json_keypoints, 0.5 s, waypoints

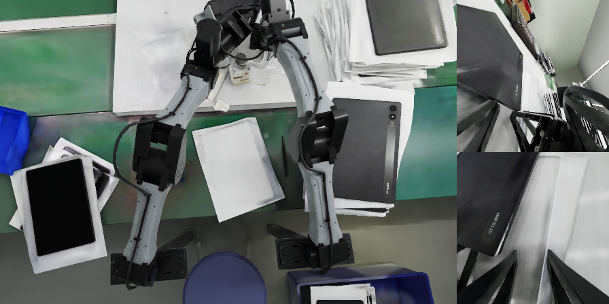R 638 -146 48, 54 4 -84, -12 -99 -12, 45. L 659 -87 103, 75 -63 -20, -12 -42 90, 97. Camera 145 1 766, 20 -2 -98, -8 -100 0
{"right": {"points": [572.8, -150.7, 148.5, 641.9, -113.8, 51.9, 634.0, -178.2, 43.8]}, "left": {"points": [569.3, -11.5, 126.8, 652.1, -112.3, 155.2, 665.8, -62.6, 50.0]}}

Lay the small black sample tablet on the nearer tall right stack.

{"right": {"points": [564.4, -167.3, 159.5, 633.6, -132.6, 62.0, 624.7, -197.4, 54.9]}, "left": {"points": [574.7, -6.6, 132.8, 659.3, -103.6, 157.6, 669.3, -62.1, 61.0]}}
